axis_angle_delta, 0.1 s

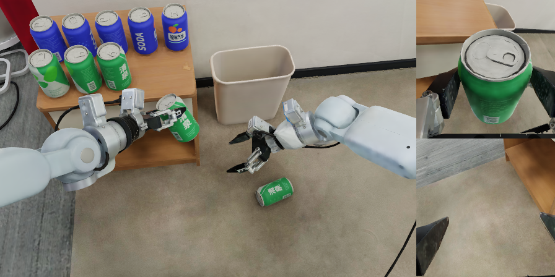R 527 -133 319, 11 79 -60, 94 -27 -19, 94. L 597 -4 470, 58 -64 -51, -40 -77 50, 65. Camera 86 1 1193, 50 -9 -86, -17 -98 0

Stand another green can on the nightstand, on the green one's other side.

right position: -0.1 -2.7 -3.0; rotation: -0.88 -0.06 0.47 8.5; gripper: 9.4
left position: 0.6 -0.3 3.3; rotation: 0.52 -0.36 0.77 5.8; gripper: 2.5
